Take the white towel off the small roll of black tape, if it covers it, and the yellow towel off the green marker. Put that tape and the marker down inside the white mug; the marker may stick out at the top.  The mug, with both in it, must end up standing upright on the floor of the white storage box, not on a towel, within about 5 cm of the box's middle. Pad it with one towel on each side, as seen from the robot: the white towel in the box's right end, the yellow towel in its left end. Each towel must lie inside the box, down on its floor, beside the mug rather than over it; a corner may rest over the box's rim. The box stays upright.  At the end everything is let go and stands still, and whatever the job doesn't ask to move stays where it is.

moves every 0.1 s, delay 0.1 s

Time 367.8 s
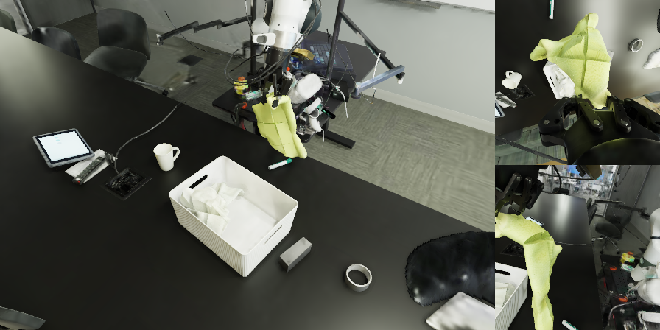C543 R515649476483592465560482422046e530577618

R456493451491546490490
R455496450491546491490
R456499449491546491490
R457501448491546491490
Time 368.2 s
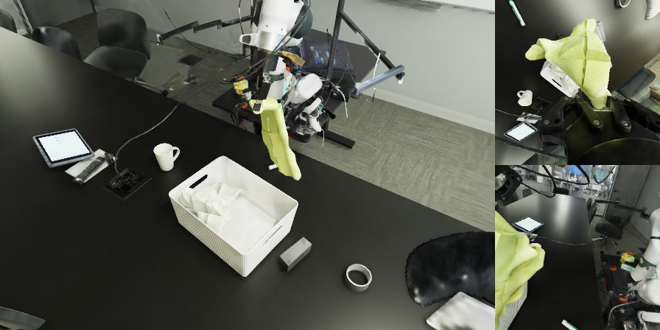C543 R503645465478591465515468407046e526582607

R458503448491545491490
R458504447491545492490
R459514448492543492490
R461523449493542493490
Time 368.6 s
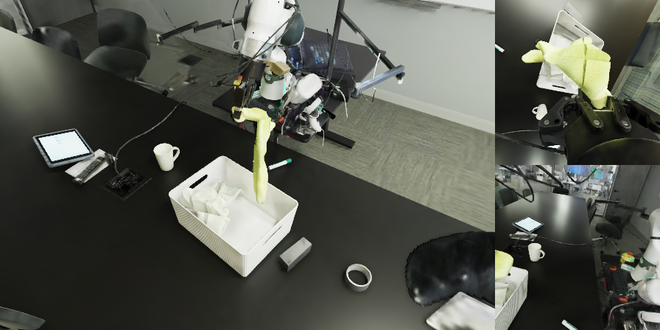C543 R491645453473591467468460414046e522590594

R470541458497531495490
R480554465501521496490
R489563474504511497490
R495565481505506497490
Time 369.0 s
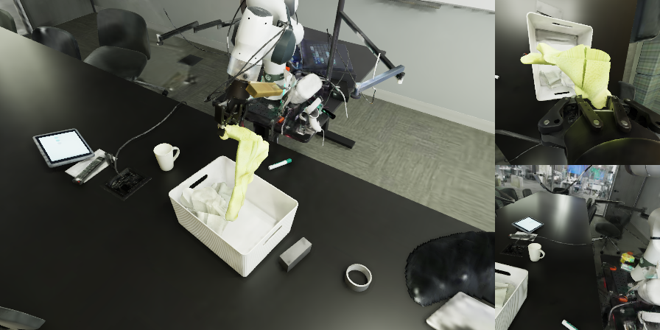C543 R482656444472592473441461429046e519604581

R498562486505504498490
R499560489505503498490
R500548491504502498490
R500539491503501499490
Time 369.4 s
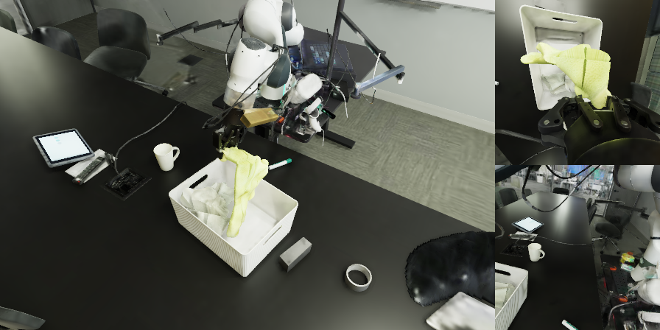C543 R481675441475595479438468429046e517614574

R500524492
R500512494
R501506495
R501503496
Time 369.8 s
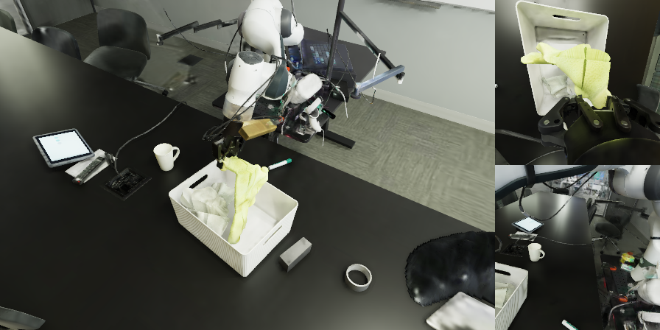C543 R480682439477595480437470429046e516619571

R501504497
R501505498
R501506499
R501505499
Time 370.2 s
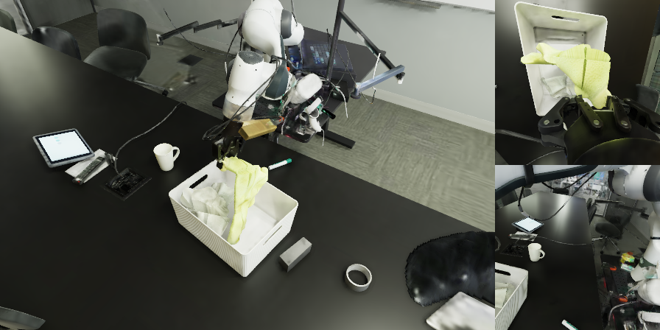C543 R480682439476595480437469429046e517620571

R501502499
hold
hold
R499499501
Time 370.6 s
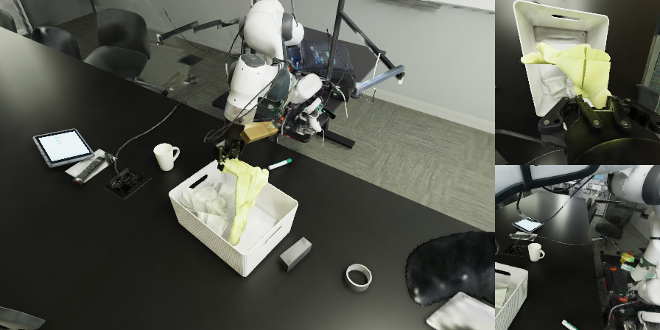C543 R481683438475595481437469429046e517621570

hold
hold
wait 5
R504511497499500499490
R507521492
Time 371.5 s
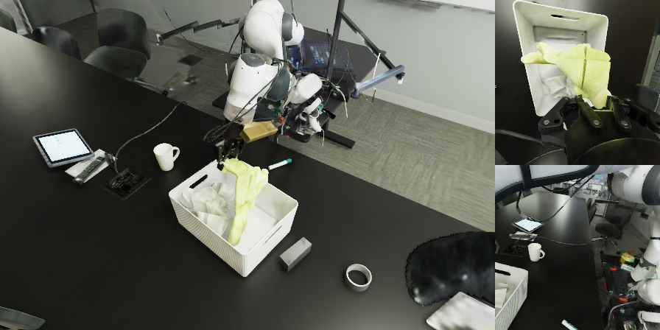C543 R481683438475595481437469429046e517622570

R510531487497499499490
R513538481496499499490
R512542481495499498490
R510543482495500497490
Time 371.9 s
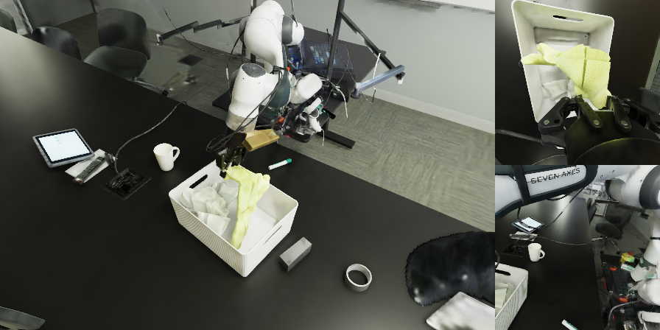C543 R483691436477595480438470428046e517625568

R506542485495500497490
R503542487496500496490
R501541488496501496490
R499542488495500496490
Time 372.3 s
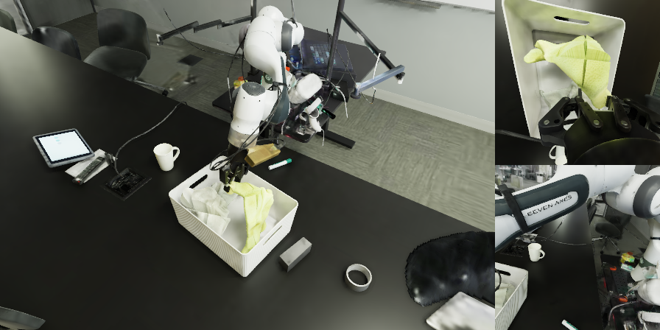C543 R485705434480596479438471427046e517631566

R498537488495500497490
R499531488495500497490
R500518490496500497490
R502507490496500498490
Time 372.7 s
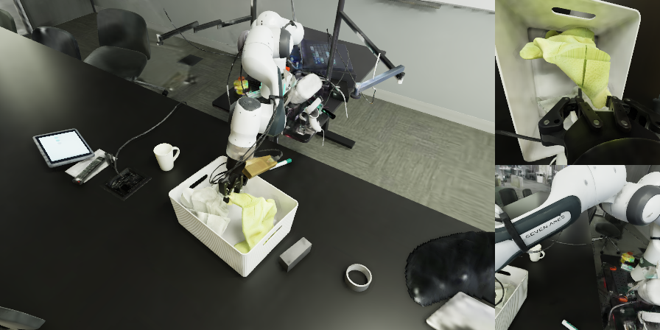C543 R484717433482596477437471428046e516636565

R502499491496500498490
R503497491497499499490
R503497492497499499490
R502498493497500499490
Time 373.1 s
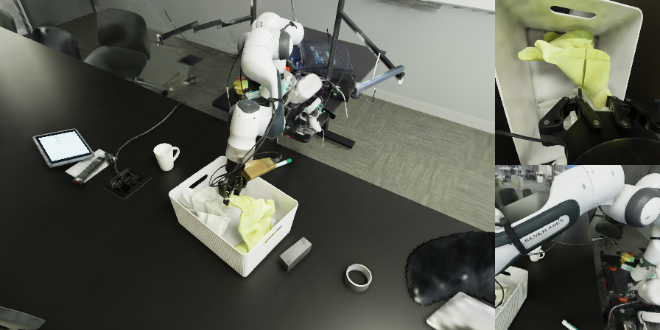C543 R484718432482595476437470428046e516637565

R502499494
R500501496
R499501498
hold
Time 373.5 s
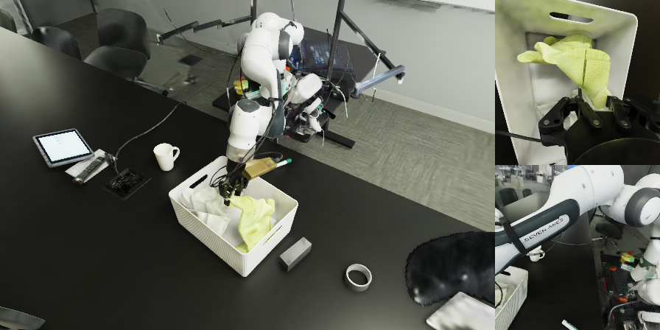C543 R485717431483595474437469429046e515638565

hold
hold
hold
hold
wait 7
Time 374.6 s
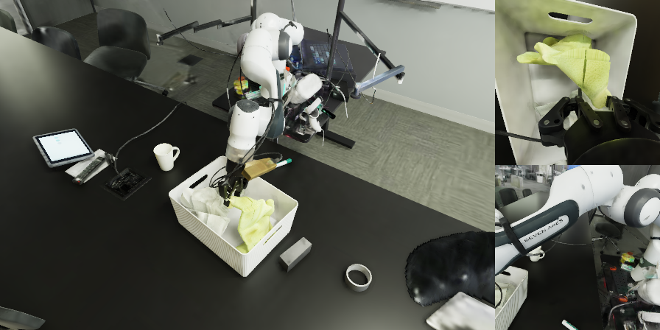C543 R484718430483595474437469429046e515638565

hold
hold
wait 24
R501510499499499499490
R502520497498498498490
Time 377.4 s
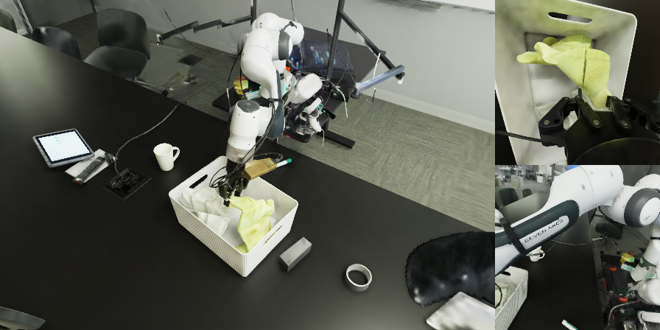C543 R485718430483595474437469429046e515638565

R503530493496498497490
R504537490494497496490
R505540487492497495490
R507540485491496494490
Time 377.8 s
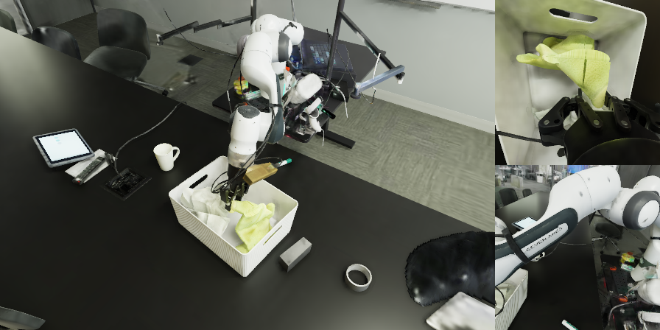C543 R486725430484594471437468429046e515641564

R510537482489495493490
R512534479488495493490
R516529477486494494490
R518526475484494494490
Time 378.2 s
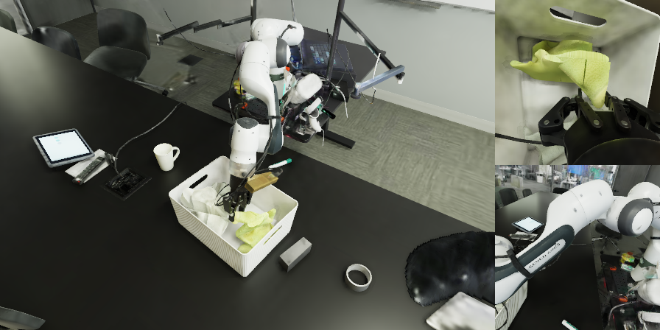C543 R489735425489592462438464430046e514647564

R517522476484494495490
R515519479486494495490
R508512485490496496490
R502506490493497497490
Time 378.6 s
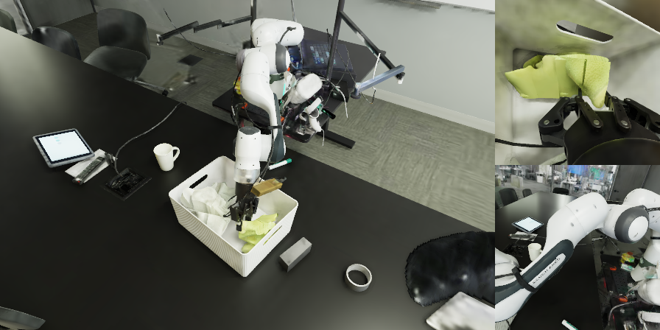C543 R495742420494586450440457432046e514653563

R497501492495499498490
R497499493496499498490
R497500493497499498490
R498501494497499498490
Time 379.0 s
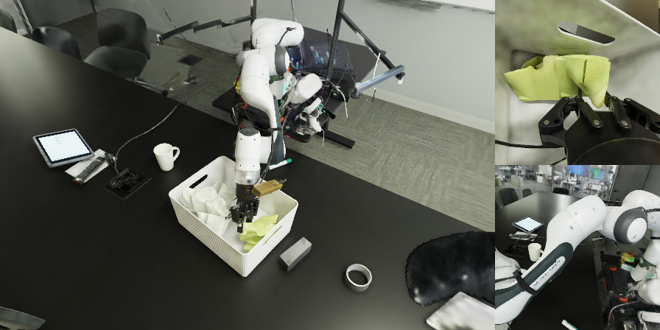C543 R496742419495585448441456433046e514654563

R497501494
R498502496
R499501497
R501501498
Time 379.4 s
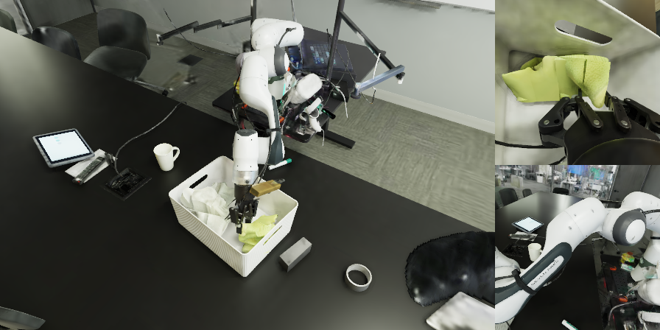C543 R495743418497584446441455433046e513656563

R501499499
R501499499
hold
hold
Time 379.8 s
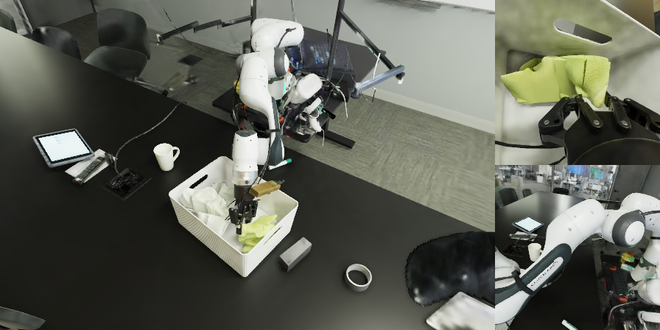C543 R495743418497584445441455434046e513657563

hold
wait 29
R500499500500500500518
R500499500500500500518
R500499500500500500518
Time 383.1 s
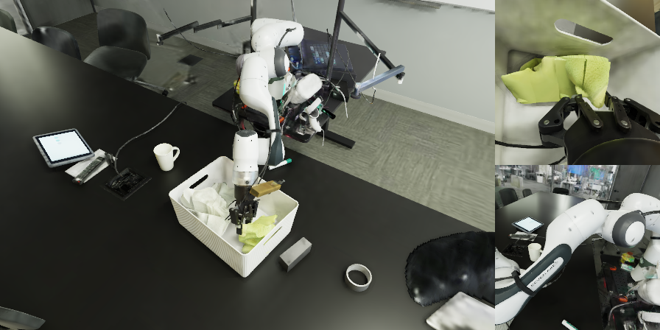C543 R495743418497584446441455433049e514657563

R500499500500500500512
hold
hold
hold
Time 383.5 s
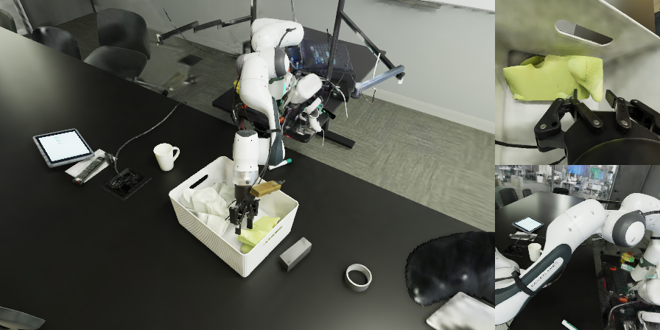C543 R495743418497584446441455433064e514657563

hold
hold
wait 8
R500490508503497502500
R501479515505494503500
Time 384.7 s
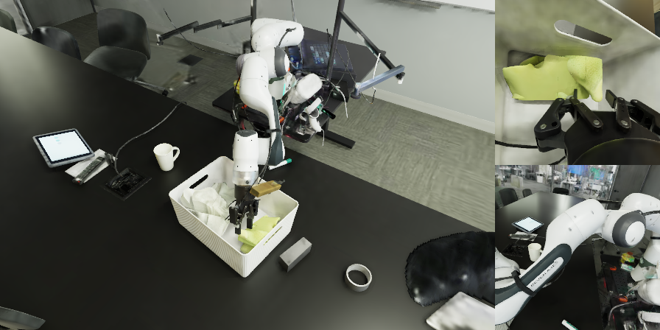C543 R495743418497584446441455433064e514656563

R502460528508489507500
R502444541511484510500
R505435553514480512500
R508431563517478514500
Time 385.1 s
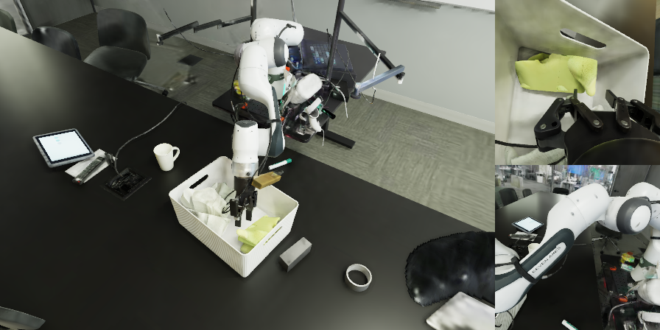C543 R495732421497586450449455426064e512643565

R520441574519475515500
R532452580519473516500
R546473583519471516492
R554488584519471516492
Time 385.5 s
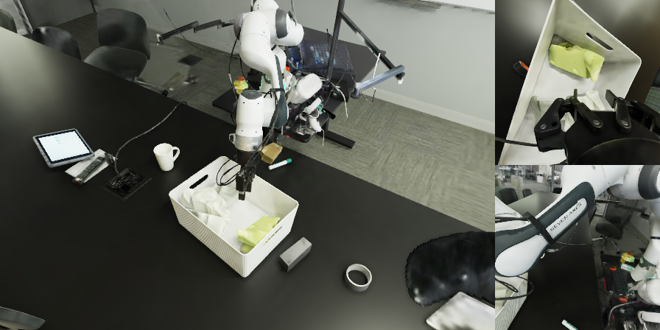C543 R498714438493593465472464411063e513618573

R559499582518471516490
R560504578517471517500
R556517570516472519493
R551528561515472521500
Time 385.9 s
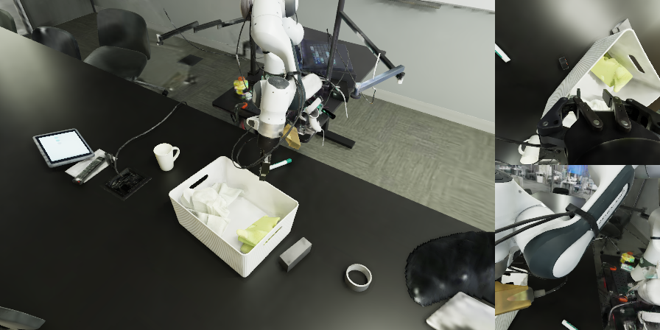C543 R514714460486597481500481402052e520603581

R536547540511477521500
R523562520506483521500
R512565502502488518500
R507566489500490516500
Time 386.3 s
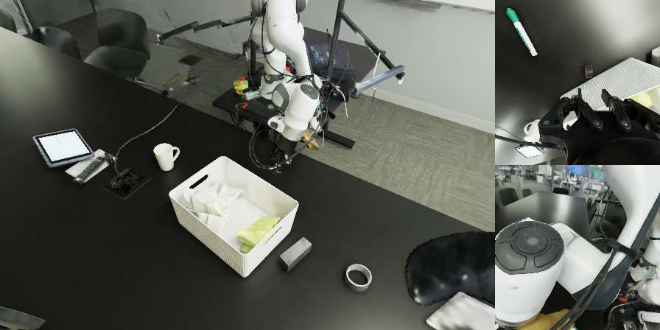C543 R524726476468594490522497402048e529601581

R507554482498492511500
R509542476497493508500
R511525475496493504500
R512513476496494502500
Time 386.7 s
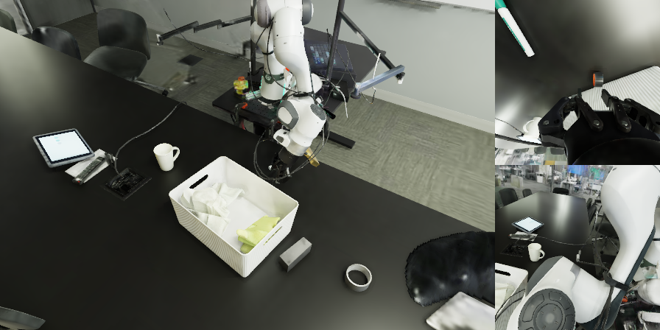C543 R523742478457590492525503403048e533609575

R512506478496494501500
R512504480496494500500
R512505482497494500500
R513506483497495500500
